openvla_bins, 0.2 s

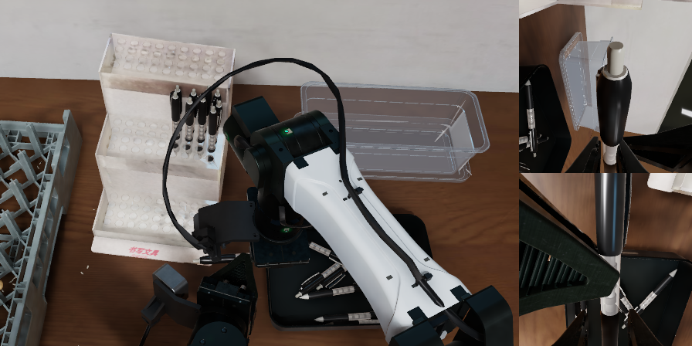R 15 106 777, -8 54 84, -11 -84 53, 23. L -20 119 775, 28 -68 67, 7 -69 -72, 9. Camera 879, 9 -54 -84

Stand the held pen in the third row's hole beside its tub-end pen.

143 127 122 139 143 170 91 115 126 124 130 120 140 0
